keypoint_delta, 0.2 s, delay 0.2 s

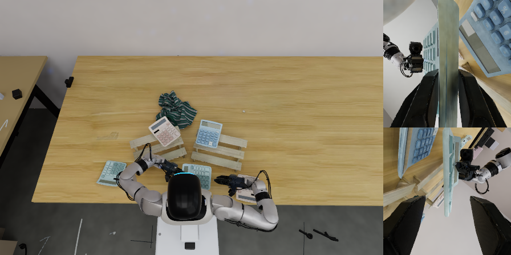R 126 1042 321, -92 31 24, -39 -78 -49, 46. L -34 1085 355, 88 35 -33, -13 82 55, 16. Camera 1192, 0 86 51, 100 0 0

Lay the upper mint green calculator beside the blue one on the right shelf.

R500500500502504502498497498 L506498503499487484494513502
